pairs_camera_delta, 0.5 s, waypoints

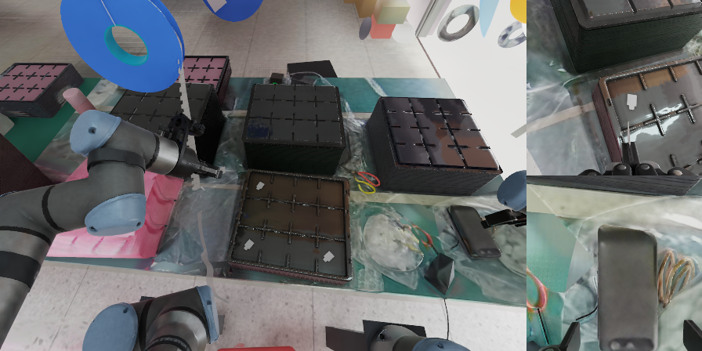R 673 140 627, 4 47 88, 100 -5 -2, 87. L -126 -5 610, 47 20 86, 84 21 -50, 2. Camera 750, -4 -54 -84

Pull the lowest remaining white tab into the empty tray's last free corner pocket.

R: position x=+0 y=+0 z=+0 rotation rx=+0.1 ry=+0.0 rz=+0.0 grip=+1 | L: position x=+214 y=-10 z=+83 rotation rx=-4.8 ry=+9.9 rz=+4.4 grip=-2
